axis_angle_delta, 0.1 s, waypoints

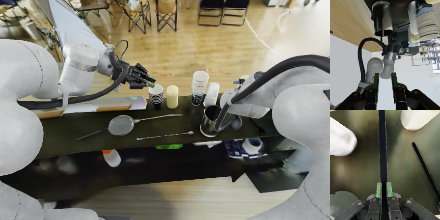R 612 -355 96, 31 -1 -95, -4 -100 0, 13. L 542 83 356, -3 -88 -47, 100 -7 7, 26. Camera -5 -6 868, 61 4 -79, 4 -100 -2

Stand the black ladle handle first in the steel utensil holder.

right position: -2.4 -1.0 8.9; rotation: -0.50 0.64 0.58 12.8; gripper: 0.0
left position: 0.0 0.1 0.1; rotation: 0.19 -0.79 0.58 0.3; gripper: 2.6
